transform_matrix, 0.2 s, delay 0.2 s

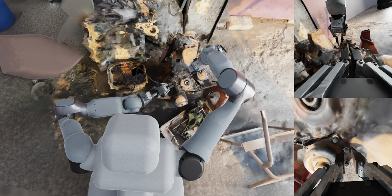R 638 -331 359, 24 6 -97, 78 58 23, 17. L 478 -190 453, 56 -81 -17, -81 -51 -28, 6. Camera -49 -39 1575, 35 1 -94, 6 -100 1
right matrix: -0.579 0.778 0.241 0.638 0.810 0.583 0.063 -0.331 -0.092 0.232 -0.968 0.359; gripper: 0.017
left matrix: -0.140 -0.814 0.564 0.478 -0.296 -0.509 -0.808 -0.190 0.945 -0.280 -0.169 0.453; gripper: 0.006

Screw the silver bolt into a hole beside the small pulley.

right matrix: -0.810 0.537 0.236 0.616 0.567 0.820 0.079 -0.333 -0.151 0.198 -0.968 0.428; gripper: 0.022
left matrix: -0.143 -0.811 0.567 0.508 -0.295 -0.512 -0.807 -0.231 0.945 -0.282 -0.166 0.459; gripper: 0.000
